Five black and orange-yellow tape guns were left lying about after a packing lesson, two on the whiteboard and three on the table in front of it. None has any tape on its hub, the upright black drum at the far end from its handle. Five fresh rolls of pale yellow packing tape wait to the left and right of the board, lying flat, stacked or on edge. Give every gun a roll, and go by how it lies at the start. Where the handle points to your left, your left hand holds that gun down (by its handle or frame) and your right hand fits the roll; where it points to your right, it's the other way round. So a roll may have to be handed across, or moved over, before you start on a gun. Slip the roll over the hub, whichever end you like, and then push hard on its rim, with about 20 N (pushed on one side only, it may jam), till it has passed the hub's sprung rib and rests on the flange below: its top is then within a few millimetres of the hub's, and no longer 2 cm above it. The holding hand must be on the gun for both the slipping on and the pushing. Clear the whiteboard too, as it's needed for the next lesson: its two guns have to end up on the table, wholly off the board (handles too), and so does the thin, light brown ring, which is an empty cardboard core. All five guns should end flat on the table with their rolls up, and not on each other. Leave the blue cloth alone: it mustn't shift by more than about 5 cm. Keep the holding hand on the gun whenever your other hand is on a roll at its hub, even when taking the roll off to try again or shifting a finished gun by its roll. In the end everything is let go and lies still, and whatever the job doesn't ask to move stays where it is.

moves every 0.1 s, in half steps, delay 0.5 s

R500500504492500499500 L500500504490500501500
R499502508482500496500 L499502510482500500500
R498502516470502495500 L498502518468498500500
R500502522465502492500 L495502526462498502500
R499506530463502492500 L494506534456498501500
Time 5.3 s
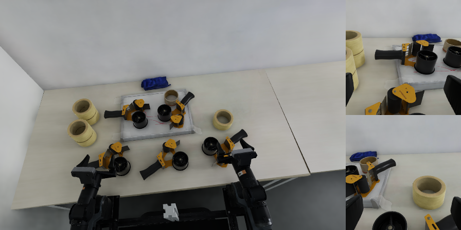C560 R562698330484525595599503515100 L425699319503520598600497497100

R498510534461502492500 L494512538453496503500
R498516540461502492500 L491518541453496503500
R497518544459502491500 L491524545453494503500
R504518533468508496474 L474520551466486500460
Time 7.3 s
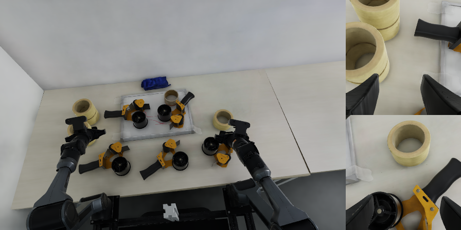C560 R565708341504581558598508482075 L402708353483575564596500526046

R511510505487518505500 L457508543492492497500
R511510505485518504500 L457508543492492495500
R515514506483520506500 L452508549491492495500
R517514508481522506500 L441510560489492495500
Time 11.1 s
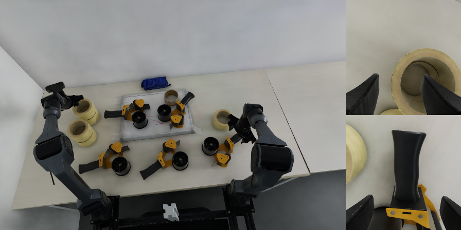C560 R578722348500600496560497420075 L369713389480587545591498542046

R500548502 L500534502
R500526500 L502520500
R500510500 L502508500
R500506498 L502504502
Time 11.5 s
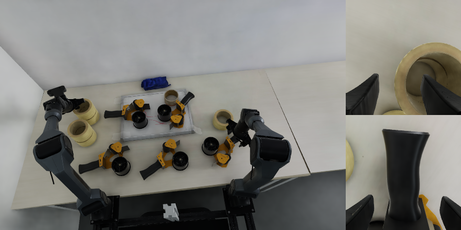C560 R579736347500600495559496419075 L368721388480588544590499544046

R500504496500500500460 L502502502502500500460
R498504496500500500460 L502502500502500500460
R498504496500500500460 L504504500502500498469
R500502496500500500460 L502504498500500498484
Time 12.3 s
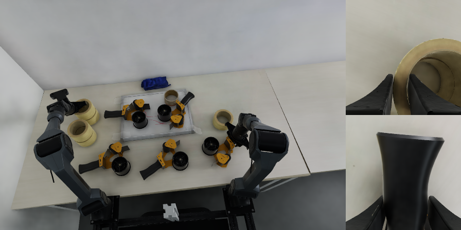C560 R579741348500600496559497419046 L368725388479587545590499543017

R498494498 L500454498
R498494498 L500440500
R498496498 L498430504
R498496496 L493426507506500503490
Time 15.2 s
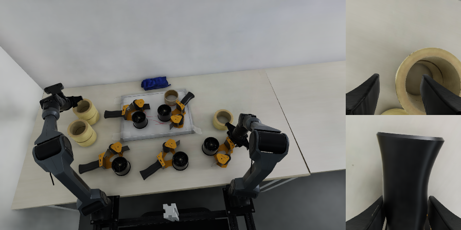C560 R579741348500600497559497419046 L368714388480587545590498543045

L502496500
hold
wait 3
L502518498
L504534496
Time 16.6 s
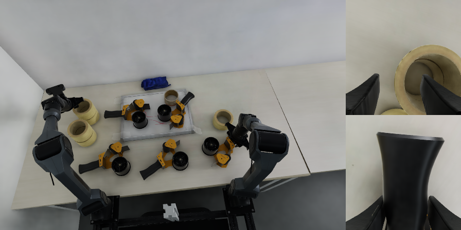C560 R579741348500600497559497419046 L369716388480587545591498542045

L500538500
L500538500
L500538498
L500534498
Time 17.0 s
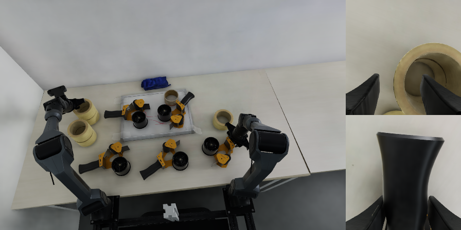C560 R579741348500600497559497419046 L369719388480587545591499542045

L500528498
L500524498
L500522498
L500522498498498498460
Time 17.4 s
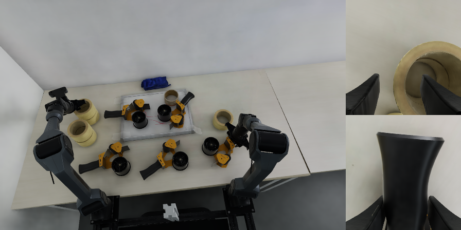C560 R579741348500600497559497419046 L369721388480587545590499543045

L500518498498500500460
L500510498500500500470
L500506498500500500484
L500506500500500500484
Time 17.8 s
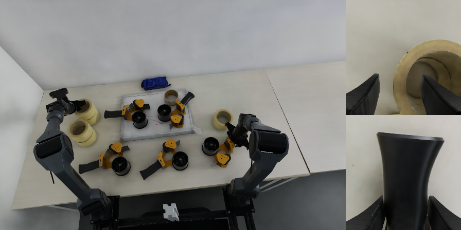C560 R579741348500600497559497419046 L369723388480587545590499543045

L500504500500500500484
L500504500
L500504500
L500504500
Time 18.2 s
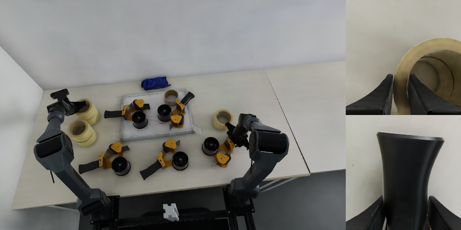C560 R579741348500600497559497419046 L369724388480587545590499543017

L500504500
L500504500
hold
hold
L500504498
L500504498
L500504498
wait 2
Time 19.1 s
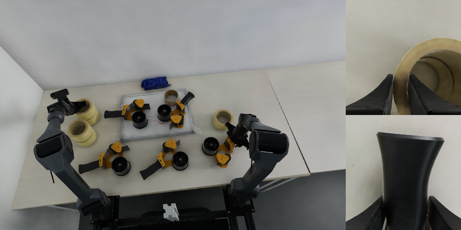C560 R579741348500600497559497419046 L369724388479587546590499543017

hold
L500488498
L500470498
L500446498
L500420498
L498402502
L495386508506500503490
L495398509509498505490
L495416509511498505490
L495434508511496505490
L497440508512498503490
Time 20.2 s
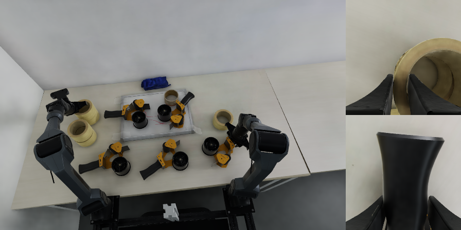C560 R579741348500600497559497419046 L370722386482590541591499542017

L497440508512498503490
L497440508512498503490
L497448508510498503490
L497466506508498503490
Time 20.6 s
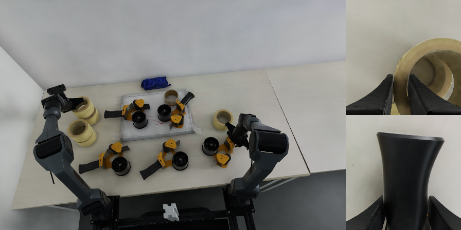C560 R579741348500600497559497419046 L369717387482590540591500542017

L500486502
hold
hold
hold
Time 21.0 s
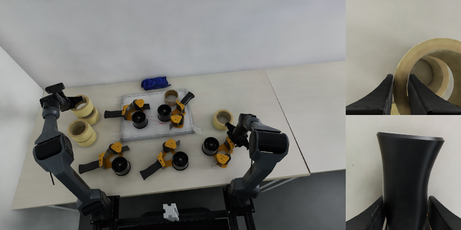C560 R579741348500600497559497419046 L369711388480588543591499542017

L508502505
L530502517500508500490
L565502533500516500490
L603504552500526500490
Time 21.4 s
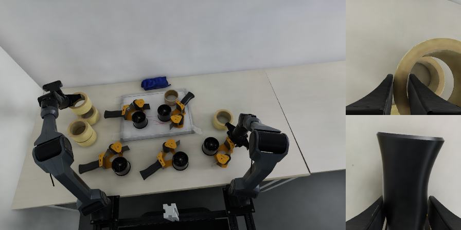C560 R579741348500600497559497419046 L369709388480587545590499543017

L642504564500536500490
L678508568498542500490
L712512564498548500490
L742514551498554500490
L764516534498558500490
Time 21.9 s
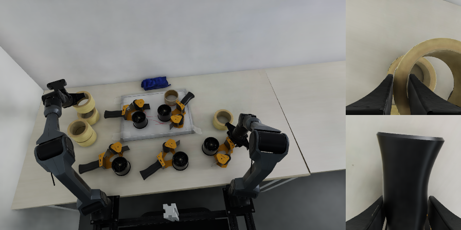C560 R579741348500600497559497419046 L377708392483587547593499536017

L780516511496560500490
L794516485496562500490
L799516455496564500490
L794516424496564500490
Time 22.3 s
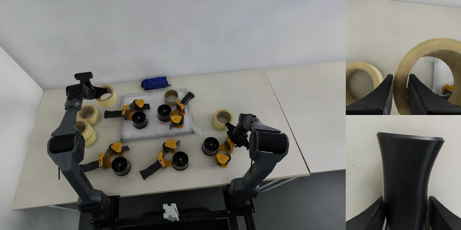C560 R579741348500600497559497419046 L411708403496586550600499510017

L783518397496562500490
L766518375496560500490
L743518360496558500490
L714518353498554500490
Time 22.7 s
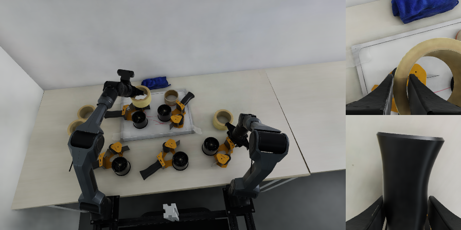C560 R579741348500600497559497419046 L460710402514587548596500473017

L681518353498548500490
L648516362498542502490
L616514380498534502490
L583514407498526502490
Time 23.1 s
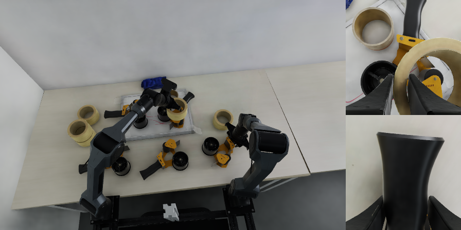C560 R579741348500600497559497419046 L507711382530587540581500441017

L551512441498518500490
L523510474498508500490
L506508497
L502508504
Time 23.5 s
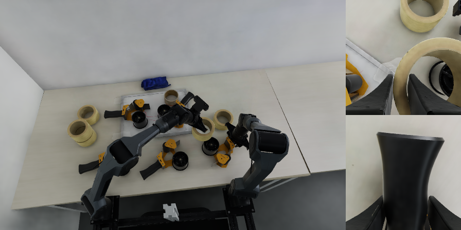C560 R579741348500600497559497419046 L535713358539587531562499422017

L500506504
L500506504
L500508504
L502506504
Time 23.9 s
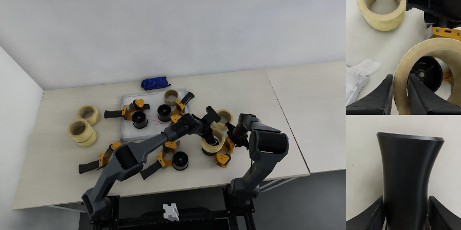C560 R579741348500600497559497419046 L541713349541587527557499418017

L500504504
hold
hold
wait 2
L500514502
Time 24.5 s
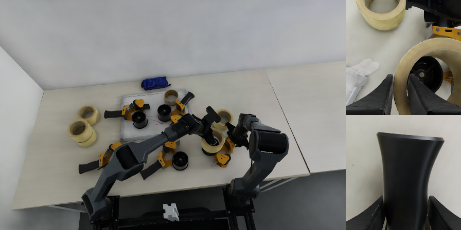C560 R579741348500600497559497419046 L541715349541587527556499417017

L498530502
L498538502
L498542500
L500538500
L500536500
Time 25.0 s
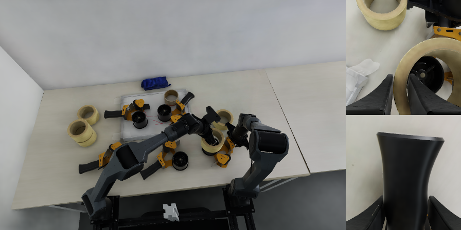C560 R579741348500600497559497419046 L541715350541587527557499418017

L504532502
L506532503
L506538503500500502506
L504548502
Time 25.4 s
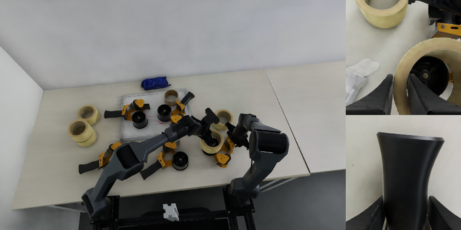C560 R579741348500600497559497419046 L541720350541587527557499418017

L504556502
L500562500
L500546498
L500526500
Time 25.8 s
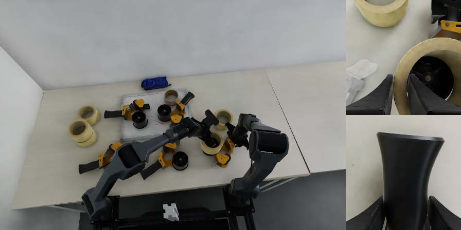C560 R579741348500600497559497419046 L542724351542587527557498418017

L500518500500500500520
L500516500500500500520
L496518498500502502511
L492522495497502506500
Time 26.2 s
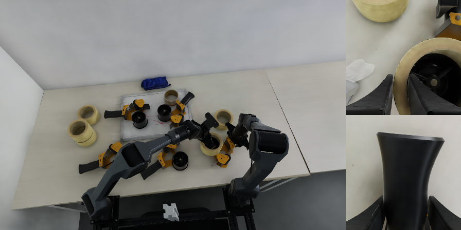C560 R579741348500600497559497419046 L542731351541587526557498418017

L491522495497502506500
L492518495
L497492492498500504524
L501466488498500502524
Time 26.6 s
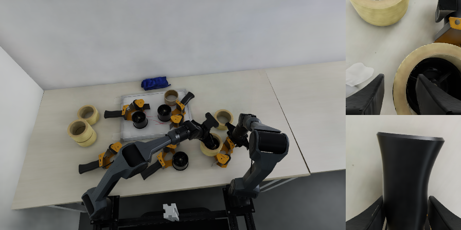C560 R579741348500600497559497419046 L544730352543586528557498418036

L509450473498504504534
L517436460500506502524
L521446458500508502511
L518464462502508502500
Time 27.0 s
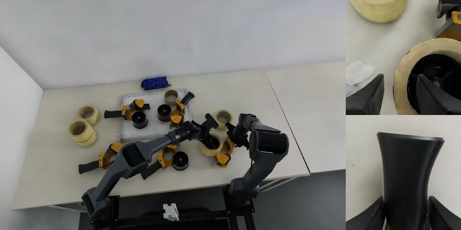C560 R579741348500600497559497419046 L543732351542587527556498417048

L513478473502506502500
L508484479
L508484481502504500500
L510482479502506500500
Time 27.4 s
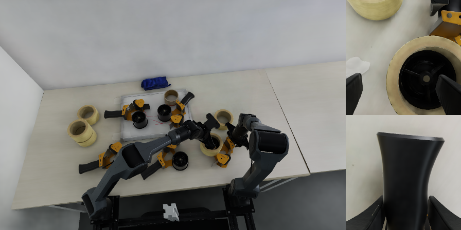C560 R579741348500600497559497419046 L544727347541588524555497416082

L508484479
L506484485
L505482489
L503484492
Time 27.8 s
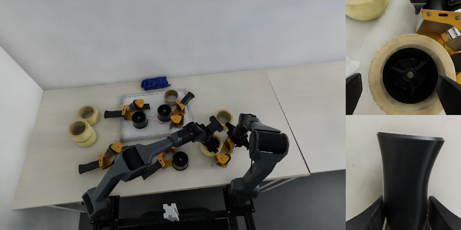C560 R579741348500600497559497419046 L545726343540589522552498415082

L503484492
L503484494
L503484494
L503486494
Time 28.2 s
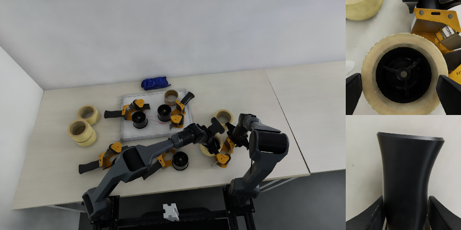C560 R579741348500600497559497419046 L546726342540589522551498414082

L502488498
L502492500
L500496502
hold
hold
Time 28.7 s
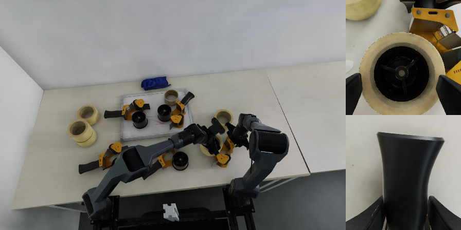C560 R579741348500600497559497419046 L546725341540589522551498414082

hold
hold
L500512498
L500522496
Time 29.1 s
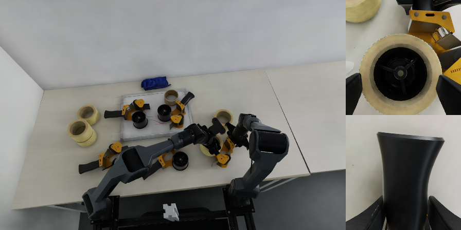C560 R579741348500600497559497419046 L546724341541589522550499414082

L500534496
L500540498
L502542498
L502542498
L500542498
L500536498
L498540498
L496546496497502506500
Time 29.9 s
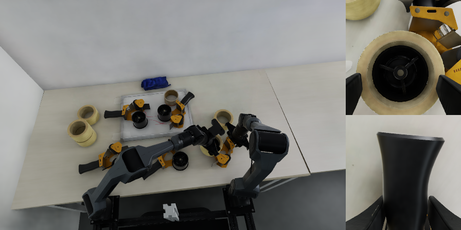C560 R579741348500600497559497419046 L546727341541588523551499414082

L494550495495502506500
L495554493495500506500
L493552493495500506500
L491552493495500508500
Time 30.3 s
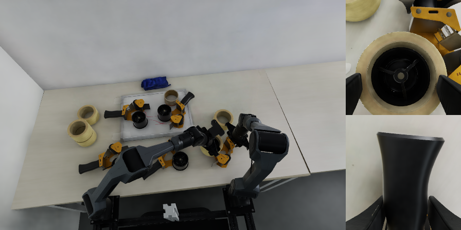C560 R579741348500600497559497419046 L547729341542587524551499414082

L491550491493500507500
L489550491493500509500
L489550491493500509500
L489550491493500509500
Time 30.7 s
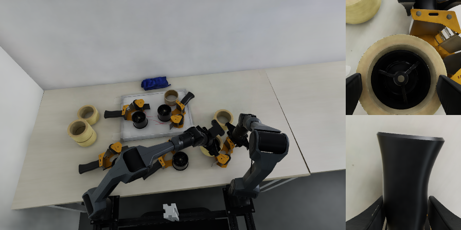C560 R579741348500600497559497419046 L548729342544586525551499414082

L489544491493500507500
L489536493495500508500
L489532493495502508500
L491528493495502508500
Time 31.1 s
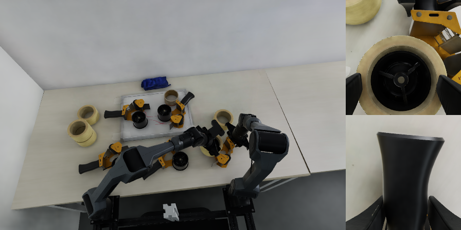C560 R579741348500600497559497419046 L548730342544586525551499414082

L492516495
L496508498
L496508498
L496508498
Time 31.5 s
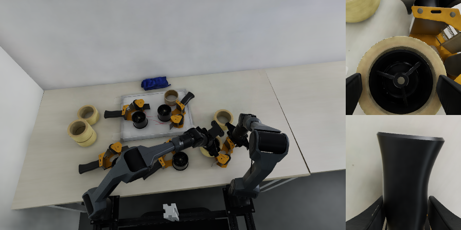C560 R579741348500600497559497419046 L547733341543587524551499414082

L496508498
L496508498
L496508498
L496508498
L496508498
L496508498
L496508498
L496480498
L496452498
L479432490498500504492
L465412486500500502491
L465402490504500496495
L459410491507500493500
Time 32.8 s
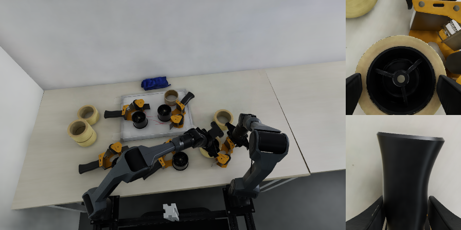C560 R579741348500600497559497419046 L547733341543587523551498414082

L451418492509498489500
L441432489509498491500
L467432504512498485500
R500500500500500500529 L469434505512498485500
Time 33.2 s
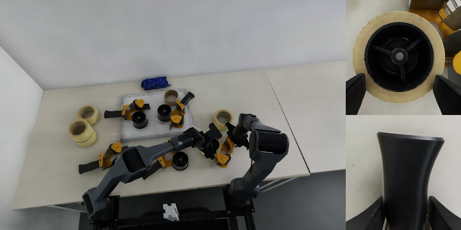C560 R579741348500600497559497419046 L539732336533593516550498413074

R500500500500500500529 L462434502512498483500
R500500500500500500524 L450436496510498485500
R500500498500500500506 L471436505510498483500
R500484498 L471438505510498483500
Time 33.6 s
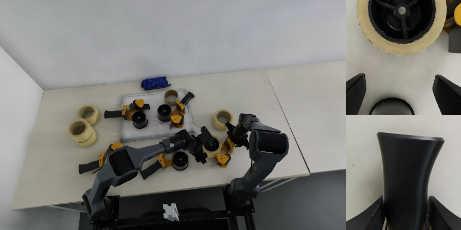C560 R579741348500600497559497419046 L527731330527595514550498413074

R500468498 L464440500512498485500
R500456496 L450444494511496487500
R499468494 L473444505512496485500
R500460498496496500473 L471446507512498485500
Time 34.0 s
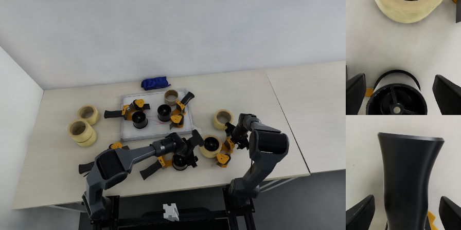C560 R579741348500600497558498419073 L516731326524596512549498413074

R500448504498492500473 L463448504512498485500
R501434508500488498485 L450450496511496487500
R500454502498490498500 L471450505512496485500
R501472508500482498500 L471452505512496485500
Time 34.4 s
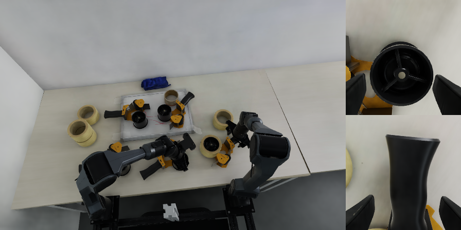C560 R579735349500600499558499419073 L505731321521597510550498414074

R502486516500476496500 L464454502512496485500
R503486525503470494500 L450456496510494487500
R502492518503476494500 L471456505511496487500
R502500516501474494500 L471458505511494487500
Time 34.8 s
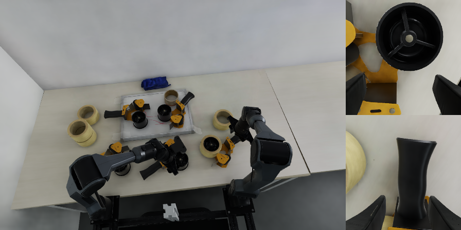C560 R579726351500600500560500420047 L494731317518598509551498414074

R504504521501472494500 L462460500509494489500
R505506529503468494500 L446464494509492491500
R504506521500476496500 L468464502509496489500
R503506530505470494500 L468464502509494489500
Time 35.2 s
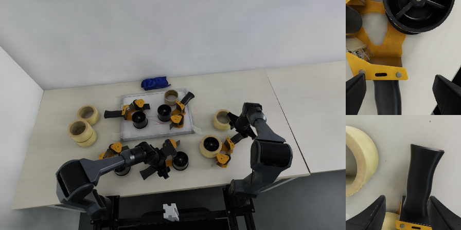C560 R579723354502600504569501428047 L484731313516598507552498415074

R503506541507464493500 L462466500511494491500
R504506553509456491500 L475466505511494489500
R506504557511452489500 L494466513511496489500
R506504557511452489500 L511464523513498487500
